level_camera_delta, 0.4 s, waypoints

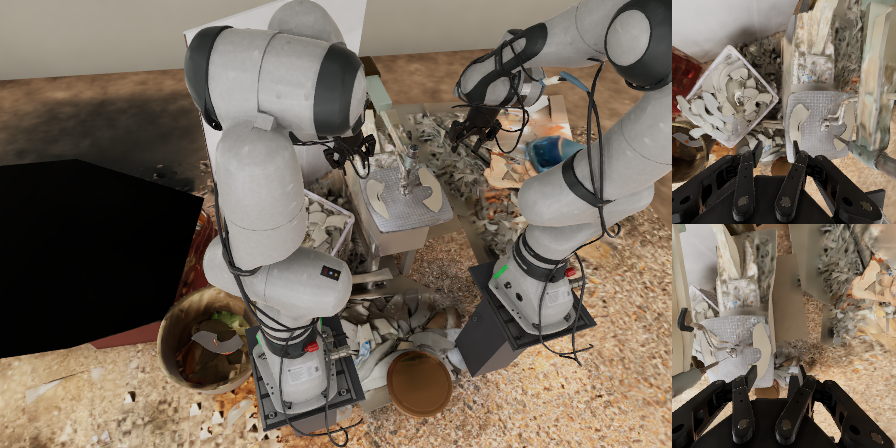R 383 853 890, -12 99 -3, 97 12 19, 69. L 57 849 809, 17 98 5, 95 -18 26, 53. Camera 990, 1 81 59, 100 -1 0

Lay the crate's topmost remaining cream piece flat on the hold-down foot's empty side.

R500500500500500500499 L500499498500500500499
